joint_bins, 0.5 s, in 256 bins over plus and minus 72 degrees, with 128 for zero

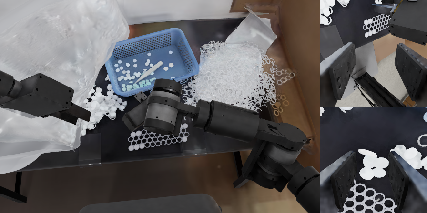R joints 157 -111 17 58 47 -85 -141, 440 0 40, 25 17 -95, 55 -84 -1, 32. L joints -134 -81 121 -106 -70 106 -52, 383 161 189, -9 -62 -78, -19 -76 62, 42. Camera 66 -6 868, 43 -4 -90, -10 -100 0

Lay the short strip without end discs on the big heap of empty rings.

135 139 141 139 125 104 160 1 128 128 128 128 128 128 128 120
